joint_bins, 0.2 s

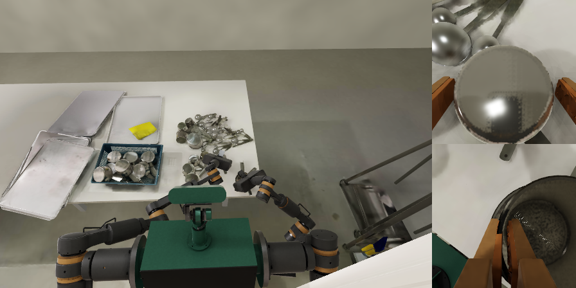R joints 151 -82 42 116 27 -101 -151, 430 -194 77, 43 33 -84, 56 -83 -5, 2. L joints -143 -128 142 -47 24 63 -45, 599 -112 25, 62 -26 -74, -39 -92 -1, 65. Camera -163 -27 1265, 57 -4 -82, -4 -100 2

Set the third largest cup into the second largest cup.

128 134 122 129 129 135 132 57 126 127 128 133 128 126 128 200
